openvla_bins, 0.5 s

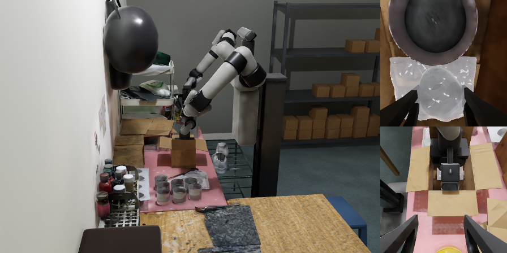R -16 -94 2170, 2 87 -50, -100 1 -2, 50. L -28 153 2042, 0 92 39, 100 -2 3, 46. Camera 897, 0 -94 -34

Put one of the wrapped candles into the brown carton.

128 128 128 128 128 128 142 128 135 131 128 128 128 115
